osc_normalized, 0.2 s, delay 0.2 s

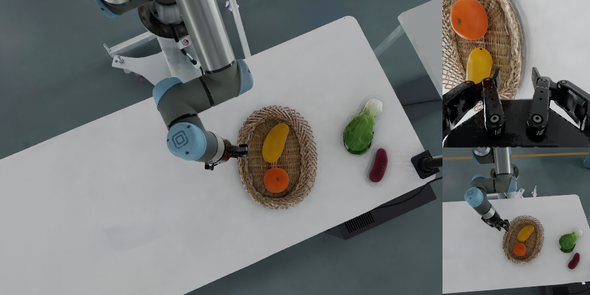R 508 234 92, -4 38 -92, 11 -92 -38, 50. Camera 633 205 1073, -15 -1 -99, -6 100 0

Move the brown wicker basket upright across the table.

[0.002, -0.045, 0.104, 0.000, 0.000, 0.000, -0.13]
